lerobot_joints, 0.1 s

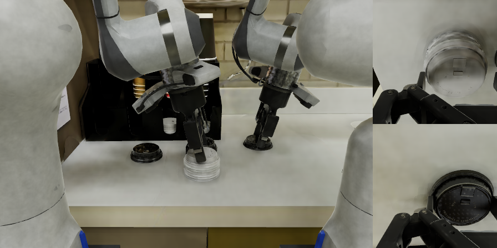R joints -10 19 13 -140 28 159 -110, 483 -181 13, 3 24 -97, -100 9 0, 75. L joints -36 1 -2 -158 -44 162 98, 320 -13 51, -2 -24 -97, 100 -8 0, 87. Camera -322 14 352, 94 1 -34, 1 -100 -1
{"right_j1.pos": -10.2, "right_j2.pos": 19.3, "right_j3.pos": 13.2, "right_j4.pos": -139.7, "right_j5.pos": 28.0, "right_j6.pos": 159.0, "right_j7.pos": -110.0, "right_grip.pos": 85, "left_j1.pos": -36.5, "left_j2.pos": 1.4, "left_j3.pos": -1.6, "left_j4.pos": -158.5, "left_j5.pos": -44.4, "left_j6.pos": 162.5, "left_j7.pos": 97.7, "left_grip.pos": 99}

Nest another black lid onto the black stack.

{"right_j1.pos": -9.6, "right_j2.pos": 13.7, "right_j3.pos": 12.7, "right_j4.pos": -141.7, "right_j5.pos": 27.0, "right_j6.pos": 155.3, "right_j7.pos": -107.9, "right_grip.pos": 40, "left_j1.pos": -35.7, "left_j2.pos": -3.8, "left_j3.pos": -0.6, "left_j4.pos": -159.9, "left_j5.pos": -37.2, "left_j6.pos": 159.0, "left_j7.pos": 92.0, "left_grip.pos": 100}
